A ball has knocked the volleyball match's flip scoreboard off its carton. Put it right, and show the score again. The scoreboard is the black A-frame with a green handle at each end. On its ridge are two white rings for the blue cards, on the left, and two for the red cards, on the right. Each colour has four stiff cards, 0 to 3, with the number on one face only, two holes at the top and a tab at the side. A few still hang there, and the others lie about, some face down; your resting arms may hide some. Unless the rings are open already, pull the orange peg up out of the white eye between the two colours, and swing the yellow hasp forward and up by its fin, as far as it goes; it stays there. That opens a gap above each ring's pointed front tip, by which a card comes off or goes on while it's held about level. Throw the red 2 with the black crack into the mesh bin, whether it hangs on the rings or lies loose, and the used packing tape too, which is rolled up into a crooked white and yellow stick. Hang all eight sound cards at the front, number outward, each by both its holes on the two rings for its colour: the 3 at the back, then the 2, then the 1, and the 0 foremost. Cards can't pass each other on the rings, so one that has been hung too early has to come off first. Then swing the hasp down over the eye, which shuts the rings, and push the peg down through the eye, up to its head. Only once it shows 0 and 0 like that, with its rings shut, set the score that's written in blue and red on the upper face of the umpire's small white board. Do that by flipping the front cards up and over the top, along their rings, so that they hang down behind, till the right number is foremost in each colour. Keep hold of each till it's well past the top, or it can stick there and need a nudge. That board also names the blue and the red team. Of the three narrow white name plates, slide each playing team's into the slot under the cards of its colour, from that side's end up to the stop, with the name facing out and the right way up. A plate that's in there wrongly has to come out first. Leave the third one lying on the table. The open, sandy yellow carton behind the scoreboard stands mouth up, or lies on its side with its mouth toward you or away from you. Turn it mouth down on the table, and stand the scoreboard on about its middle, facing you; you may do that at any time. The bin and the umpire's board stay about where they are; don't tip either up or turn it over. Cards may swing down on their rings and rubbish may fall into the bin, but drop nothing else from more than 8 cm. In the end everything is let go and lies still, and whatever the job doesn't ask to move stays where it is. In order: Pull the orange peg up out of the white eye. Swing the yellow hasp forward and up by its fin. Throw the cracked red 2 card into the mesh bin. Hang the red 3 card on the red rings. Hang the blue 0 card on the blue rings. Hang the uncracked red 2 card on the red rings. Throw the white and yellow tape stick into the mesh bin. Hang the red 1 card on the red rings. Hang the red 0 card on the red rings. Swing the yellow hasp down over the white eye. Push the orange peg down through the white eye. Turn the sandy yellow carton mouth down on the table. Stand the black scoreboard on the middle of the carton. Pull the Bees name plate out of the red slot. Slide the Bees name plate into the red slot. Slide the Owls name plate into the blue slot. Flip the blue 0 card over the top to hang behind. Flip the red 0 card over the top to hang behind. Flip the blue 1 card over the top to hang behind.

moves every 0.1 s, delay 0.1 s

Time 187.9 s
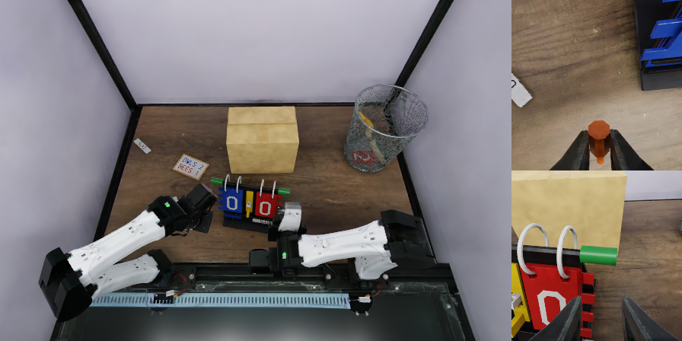C559 R523696336505531595600502494028 L455719337508591540596503472013

R521482510501497497500 L530483523519494495490
R522482511501497496500 L531482523519493494490
R527480513501497495500 L536479523521494494490
R522481511501497497500 L532481522518495494490
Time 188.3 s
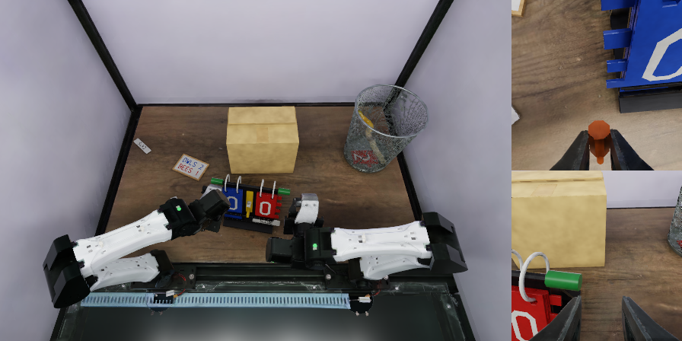C559 R532691339504531595600502495028 L462716339509586549596505474013

R520480510501497496500 L531479522519494493490
R519483510500496495500 L532478523520494493490
R524482511500496494500 L537477522522495493490
R517485509499496496500 L532480520519496493490
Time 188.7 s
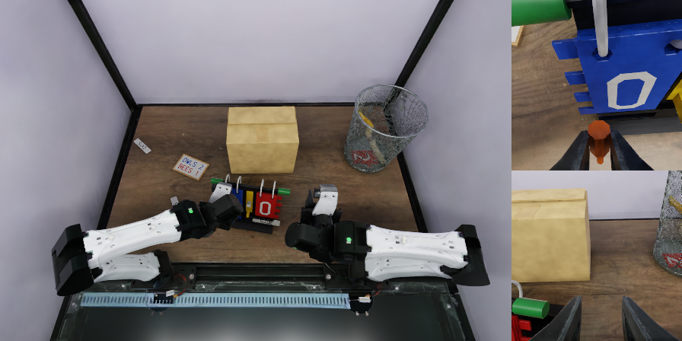C559 R544682343505528596600501495028 L472712342511578562597506475013

R511486508499495496500 L532478520519495493490
R505489507498494495500 L531477520519495492490
R504492507498494496500 L534477519519496492490
R502491506498494498500 L531479517518496493490
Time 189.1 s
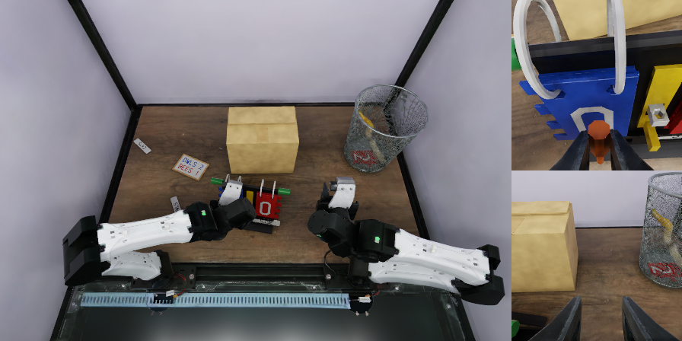C559 R552677344506526596600499494028 L480708346513569571597506477013

R496494504498494499500 L522482514515496494490
R490497504498494499500 L519482513514496494490
R485499503498494499500 L516484512512496494490
R485499503499495501500 L516485511511497494490
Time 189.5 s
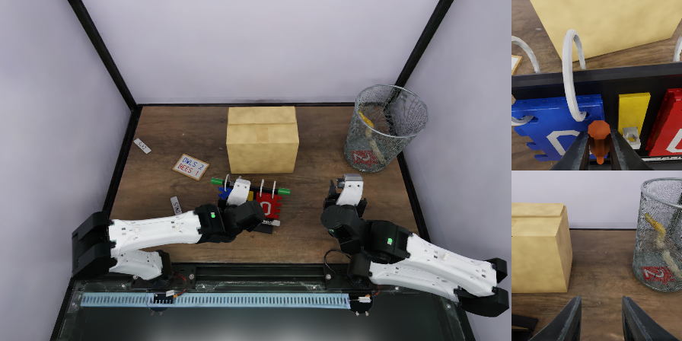C559 R555676345505527596600497495028 L485706348514562577597506478013

R486498503499495502500 L517486510511497494490
R486498503499496503500 L516487509510498495490
R488499503499496503500 L516487508510498495490
R491499502499498502500 L515487508510498496490
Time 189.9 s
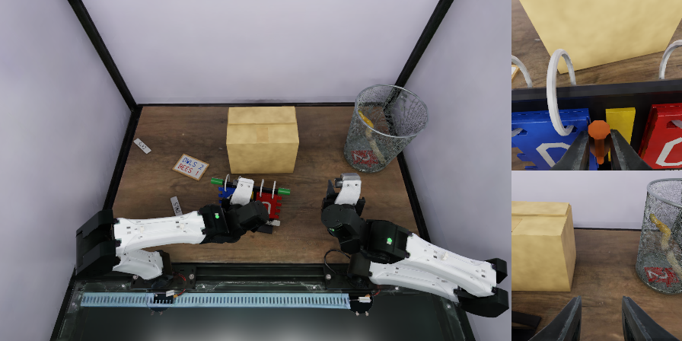C559 R553676345502527596600497498028 L488704349514558580598505479013

R495498501 L513488507509498496490
R498498500 L510490507508498497490
R500497500 L508491506507498497490
R501497500 L507491505506498497490
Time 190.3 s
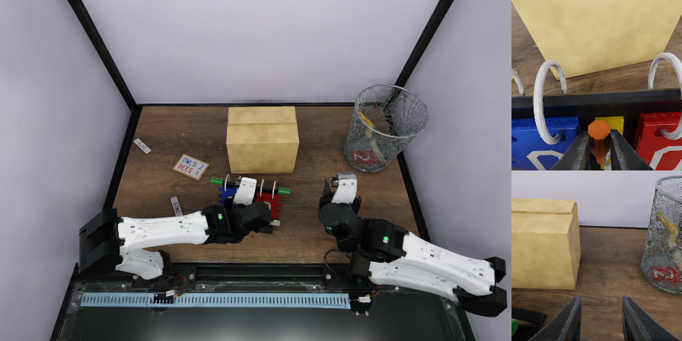C559 R551677346501528596600497500028 L490703349515556582598504479013

R501497500 L506492505506498497490
R501497499 L506492505506498498490
R502497499 L505494504505499498490
R502497500 L504496503503499499490
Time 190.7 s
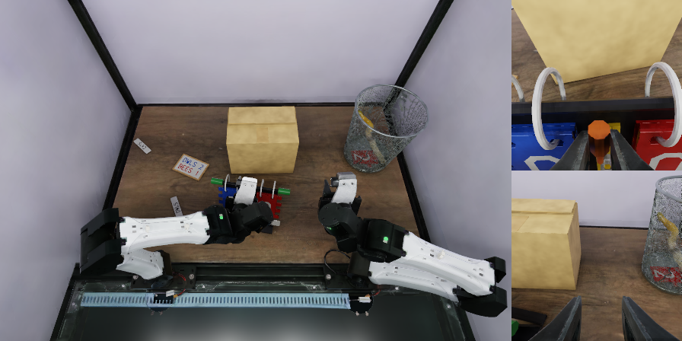C559 R551676346501528596600498500028 L491702350515553584598503481013

R502497500 L502497501
R501498500
hold
hold
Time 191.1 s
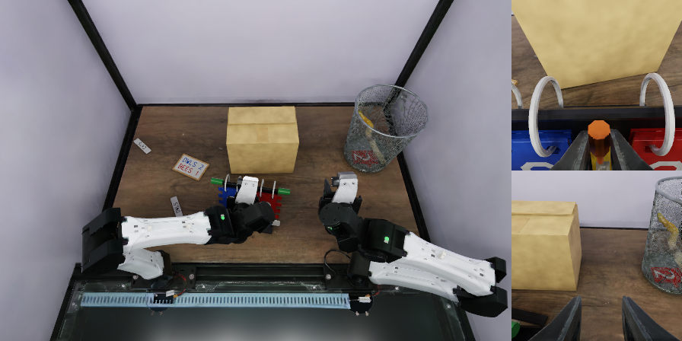C559 R551676346501528596600498500028 L491701351515551585598503481013

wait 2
L499504498499501500490
L500506497499501499490
L500509496
L499511495499501498490
L498512495
L496512496
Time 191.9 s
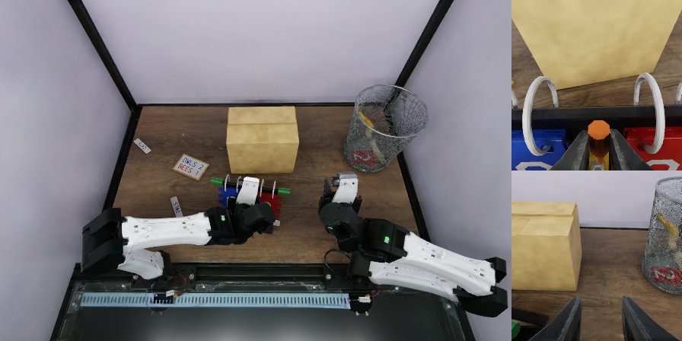C559 R551676346501528596600499500028 L492701350516550585598501480013

L496509497
L496509498
L495509498
L496507498
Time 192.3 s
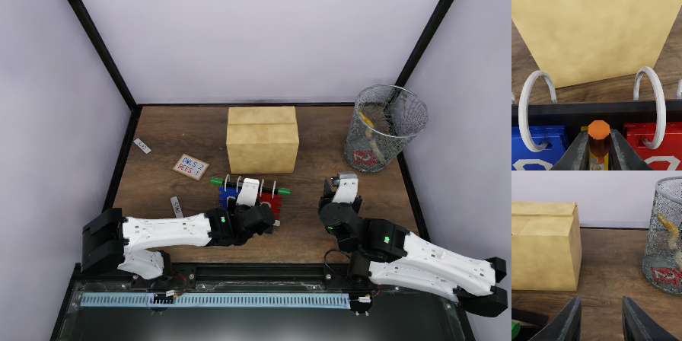C559 R551676346501528596600499500028 L492702350516550585598502480013

L498504499
hold
hold
hold
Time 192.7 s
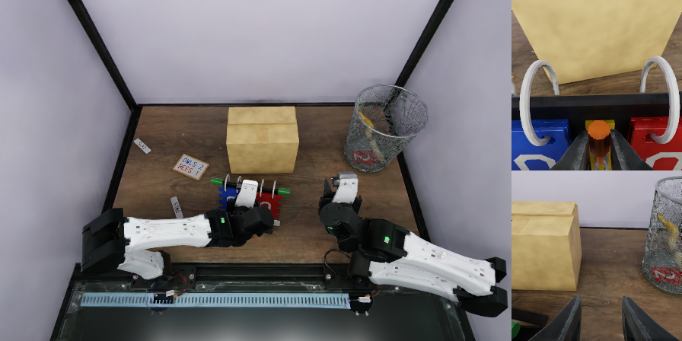C559 R551676346501528596600499500028 L491704349516551585598502481013

L500500499
L500501498
L500503498
L500504498
L501505497
L501506497
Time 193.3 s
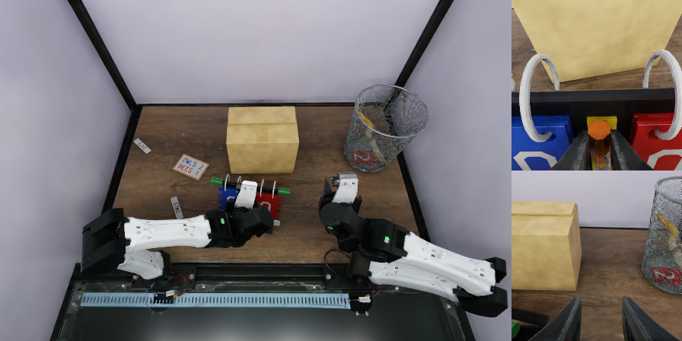C559 R551676346501528596600499500028 L491705349516551584598501481013

L501507496
L500508497
L500508497
L500509496
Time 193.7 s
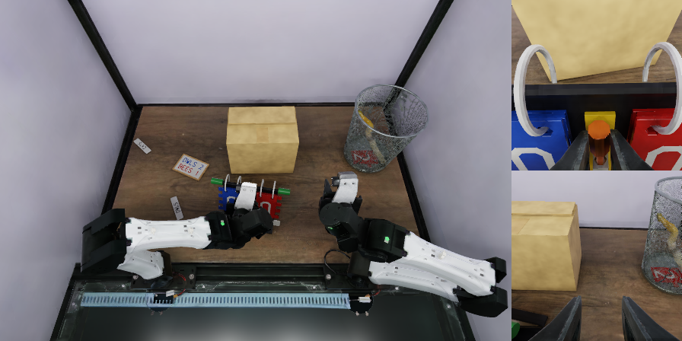C559 R551676346501528596600499499028 L491706349517551585598499481013

L500507496
L500506497
L500506497500501503490
L500506497500501503490
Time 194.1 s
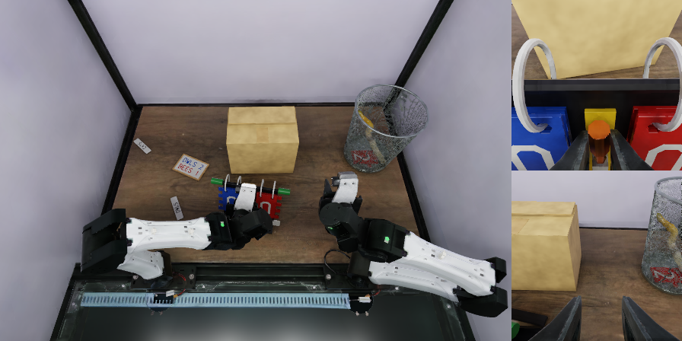C559 R551676346501528596600499499028 L491707348517550585598498481013

L500506497500501503490
L500505497500501503490
L500505498499501503490
L500505498499501503490
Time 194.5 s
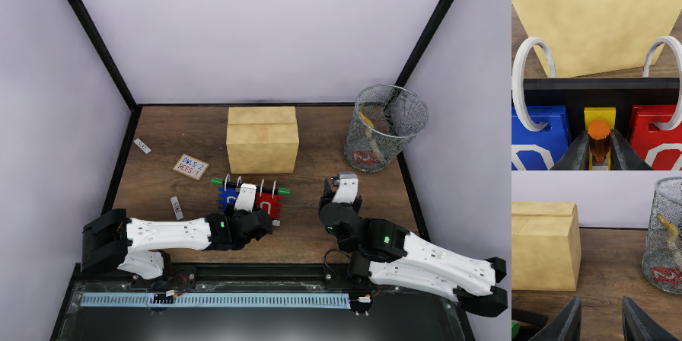C559 R551676346501528596600499499028 L491707348517550585598499481013

L500505498499501503490
L499504498
L499503499
L499502499
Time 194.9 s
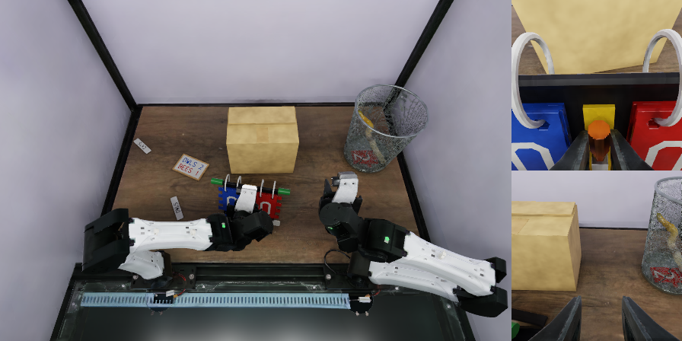C559 R551676346501528596600499499028 L491708348516550585598500481013

L499502499
L499502499
L499502499
L499502499
L499502499
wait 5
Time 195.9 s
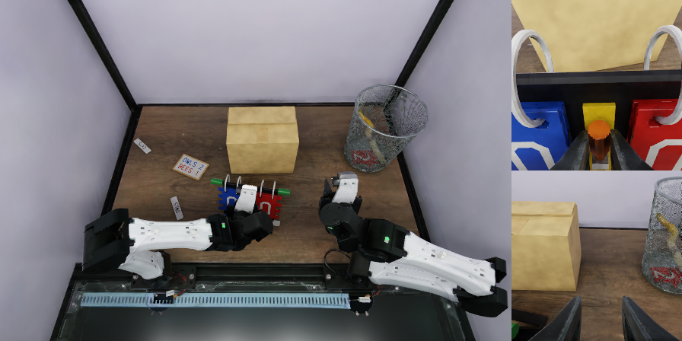C559 R551676346501528596600499499028 L491709348516551584598501480013

hold
L500502499
L500504499
L500507498
L499509497
L500508498
L500507499
L500505500501498498490
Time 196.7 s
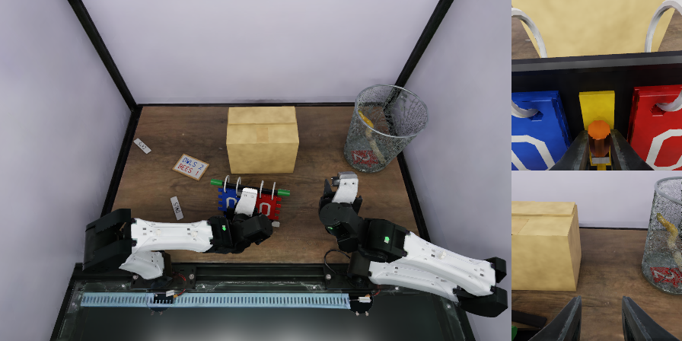C559 R551676346501528596600499499028 L491711346517552584598503479013

L500504501501498497490
L500504501501498498490
L500504501
L500504501
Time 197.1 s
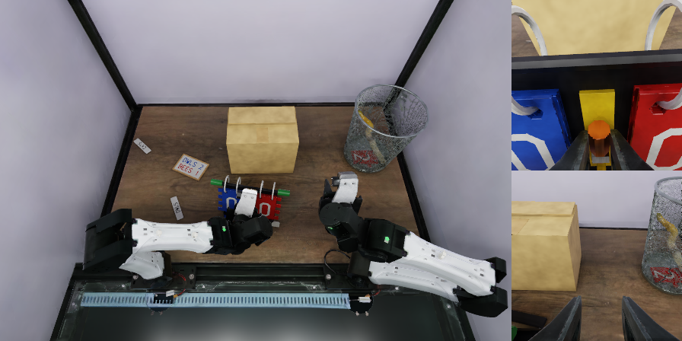C559 R551676346501528596600499499028 L491711346517551584598503479013

L500504501
L500504501
L500504501
L501504501
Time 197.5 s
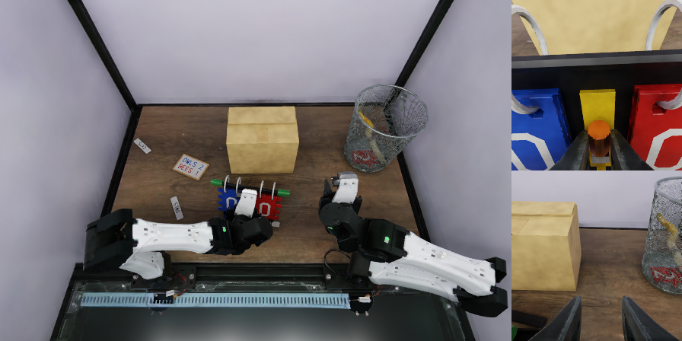C559 R551676346501528596600499499028 L491711346516550585598502480013

L500504501
L500504500
L500504500
L500504500498500500517
L501504500498500500517
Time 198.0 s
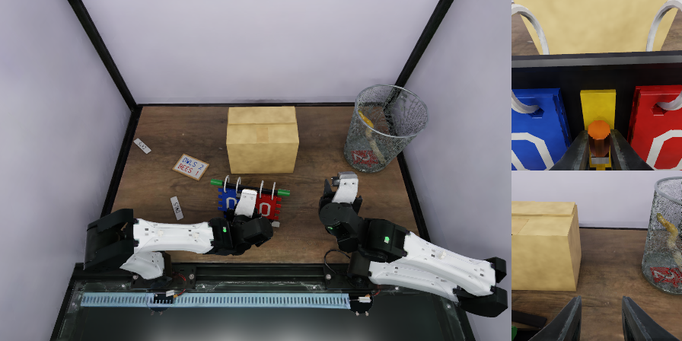C559 R551676346501528596600499499028 L491711346516550585598501481013

L500504500498500500515
L501496503
L502489504503498496500
L502488505503498496500
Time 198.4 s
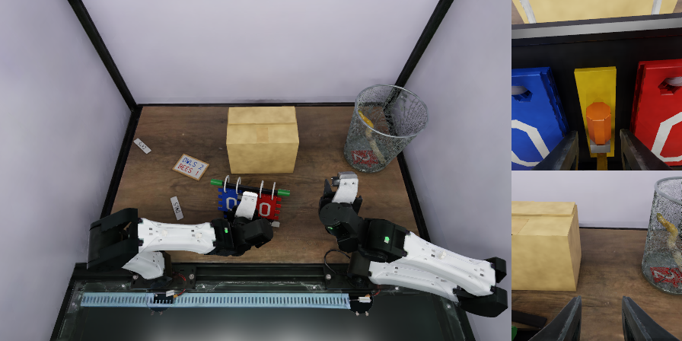C559 R551676346501528596600499499028 L490715345516554583598504479028

L502488505503498496500
L501489504503498496500
L502489504503499496500
L503489503503499497500
L502491503503499497500
L502494502
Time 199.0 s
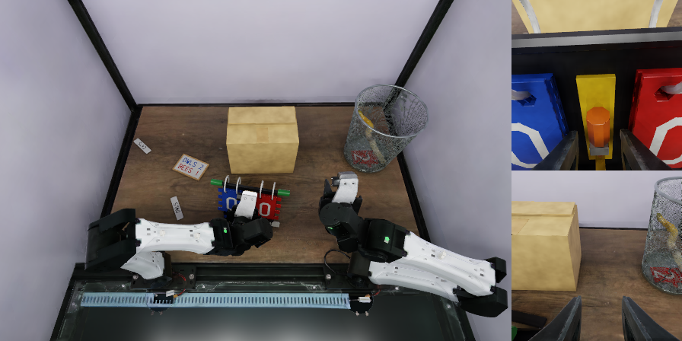C559 R551676346501528596600499499028 L491713346517552584598502480028

L502496502
L502497501
L501498500
hold
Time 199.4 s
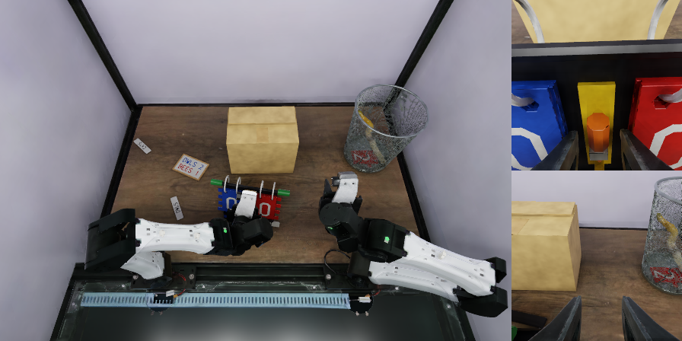C559 R551676346501528596600499499028 L491713346517551584598501480028

hold
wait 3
R499506507502495499500 L499497494
R497513515503491498500 L498494488499500501500
R493522525504484497500 L493484481500502502500
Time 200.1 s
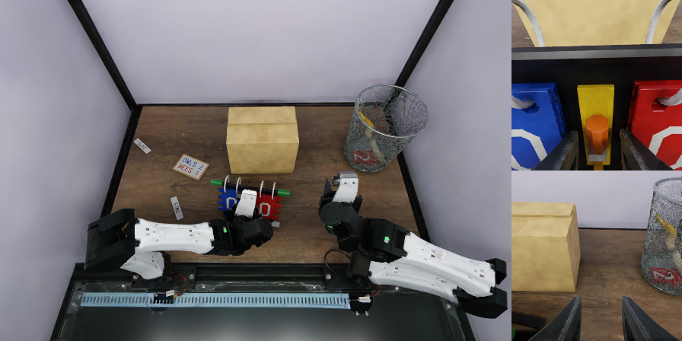C559 R553678348503527596600497497028 L491711345517550585598500480028

R483524530505476497500 L487478475500504503500
R475513524505475498500 L485483480500503504500
R468510522507471498500 L478480488501505505500
R465505521509469499500 L474478494503508507500
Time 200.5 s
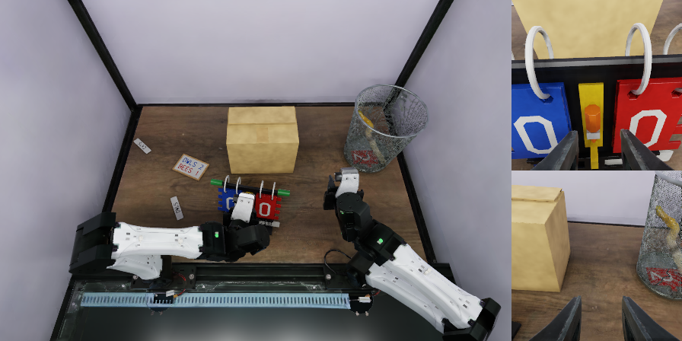C559 R556686355498528596600494504028 L490703340523549584597497476028

R470510523509471498500 L472476495503511508500
R472512524509471498500 L470476500504514509500
R468509523510469498500 L470484506505517513500
R469505521511469499500 L472492510504518516500
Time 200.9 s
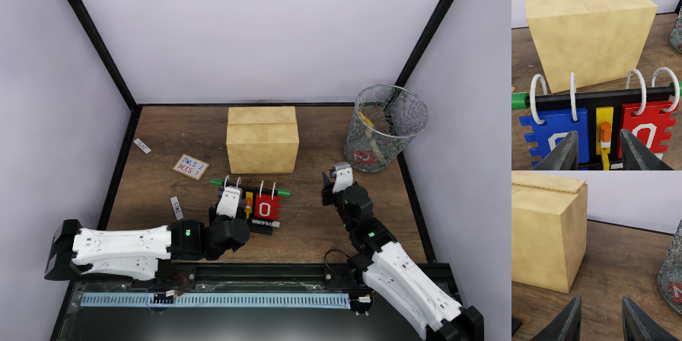C559 R554695365481528594597491522028 L482688340533541585594495467028

R469503521513469499487 L477496517505521516500
R470501521515469500487 L485497522505523514500
R472498519516471500492 L492502523504524513500
R474496518517471500492 L499506525505527511490
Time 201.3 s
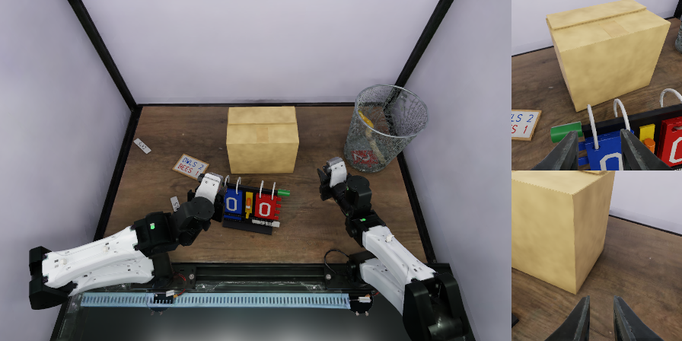C559 R551704373466530589592491538016 L470681348536538585592503460028

R475492517519471499493 L505509526506531509490
R477489517520472499500 L507512526506531507493
R477489519520472499494 L509513527507533505489
R477484523522472499494 L513512527508535503490
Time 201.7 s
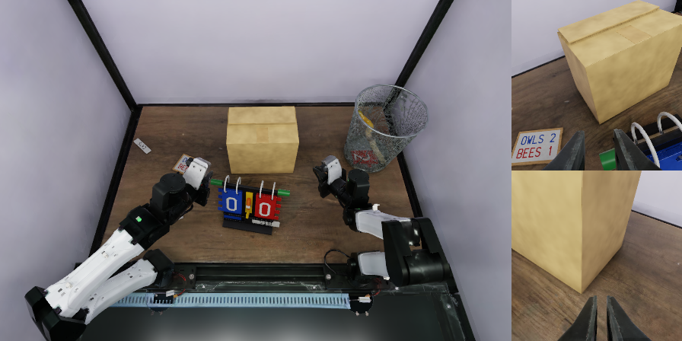C559 R548714380449530580582491556001 L462681361544536582585513449014

R478482523522474499500 L514513525508534502494
R480487522521473498500 L513517525510534501500
R480492521519473498500 L513516524512534500500
R483494518518475498500 L512515519512532499500
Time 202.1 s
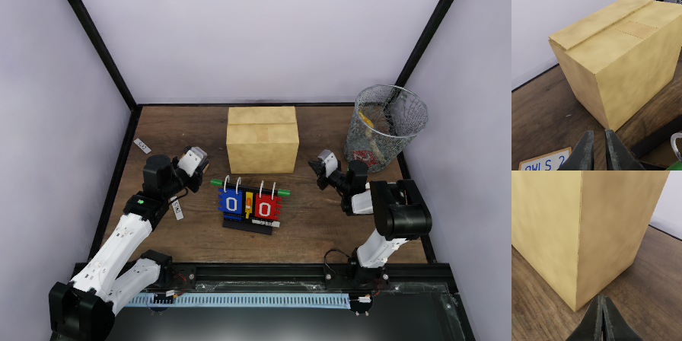C559 R545717390435523572571485569000 L459687373558536573573518434007

R482499517515477497500 L511517519514530498493
R482501516514478497500 L514520517515531498493
R483500516513480498500 L513521515515528497500
R485502514510484499500 L512527514515527497500
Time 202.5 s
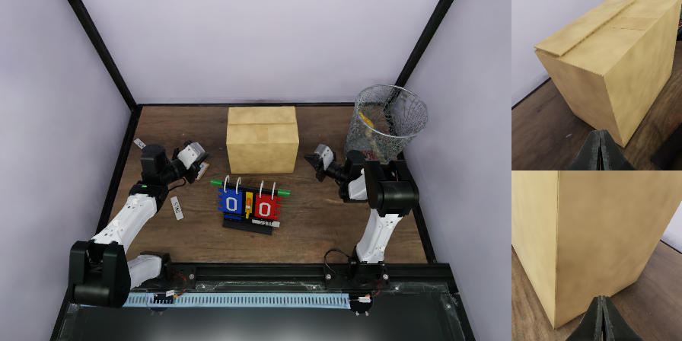C559 R543720398426519564561479577000 L459693382569531565561523424000

R487503511508487499500 L513526512516526497500
R487501509507489500500 L513525510516525497500
R489497504507491500500 L514527511516524497500
R490495498506492500500 L514523513518524496500
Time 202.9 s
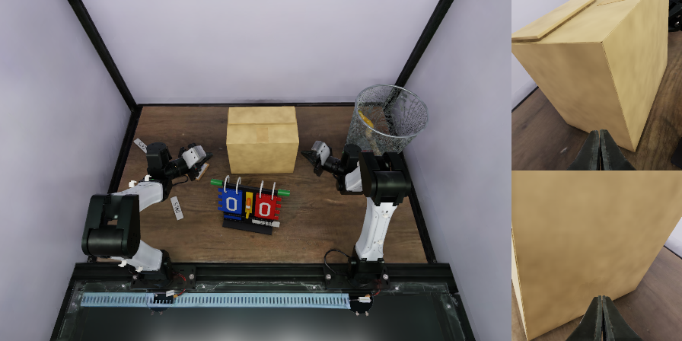C559 R541725404422518560555476580000 L461707389581525553546529416000

R490492494506492500500 L514520515519523496500
R490490494506492500500 L514520514518521496500
R490490494506492500500 L514517511515519496500
R490490494505493500500 L514514508513517496500
